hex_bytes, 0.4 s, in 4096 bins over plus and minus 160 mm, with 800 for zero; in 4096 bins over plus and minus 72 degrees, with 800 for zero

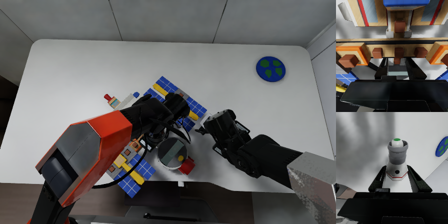R 194 615 133, 17 89 43, 59 -44 68, 50. L -36 644 117, -4 100 -3, 66 4 75, 39. Camera 690, 0 95 32, 100 0 0

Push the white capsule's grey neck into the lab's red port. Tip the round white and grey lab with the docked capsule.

8FF5396D78566ED6F2ED4ABA8B47687FF813707FE9
